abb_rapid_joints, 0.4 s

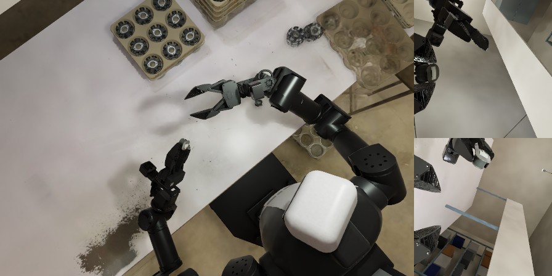R joints -33 -23 22 -113 -17 22 46, 521 54 397, 35 94 -1, 86 -32 40, 51. L joints -12 50 -19 -94 167 58 -17, 438 149 411, 38 -71 59, 8 66 75, 29. Camera 341 126 1141, 9 -7 -99, -63 -78 0
T_ROB_R: MoveAbsJ [-32.8,-22.7,21.7,-113.4,-16.8,21.9,45.7], vmax, fine, tool0;
T_ROB_R: g_MoveTo 50.8;
T_ROB_L: MoveAbsJ [-11.9,49.7,-19.0,-94.5,166.6,58.0,-17.2], vmax, fine, tool0;
T_ROB_L: g_MoveTo 28.7;

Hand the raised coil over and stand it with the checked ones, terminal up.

T_ROB_R: MoveAbsJ [-31.7,-21.2,19.6,-113.7,-18.5,22.7,44.2], vmax, fine, tool0;
T_ROB_R: g_MoveTo 51.9;
T_ROB_L: g_MoveTo 17.9;
